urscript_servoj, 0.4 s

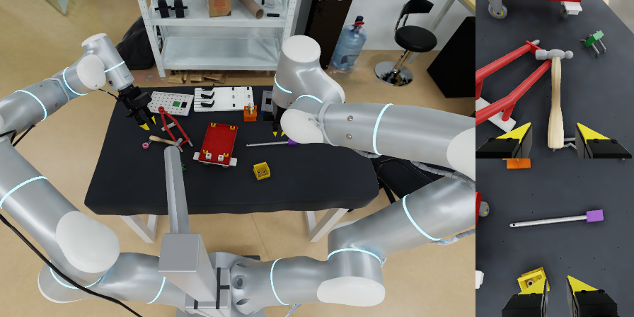R joints 73 -21 -43 131 -31 33 47, 497 -202 205, 8 1 -100, 4 -100 -1, 17. L joints 22 -38 -15 74 32 1 104, 627 339 83, -34 -38 -86, -90 38 19, 39. Camera -115 -42 965, 55 -1 -84, 1 -100 2
servoj([1.2684, -0.3602, -0.7563, 2.2810, -0.5366, 0.5780, 0.8194]) # right
rq_move(205) # right
servoj([0.3886, -0.6672, -0.2618, 1.2850, 0.5622, 0.0217, 1.8123]) # left
rq_move(140) # left

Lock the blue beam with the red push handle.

servoj([1.2788, -0.2092, -0.8075, 2.3128, -0.6609, 0.5183, 0.7692]) # right
rq_move(206) # right
servoj([0.3886, -0.6691, -0.2590, 1.2842, 0.5631, 0.0217, 1.8112]) # left
rq_move(142) # left
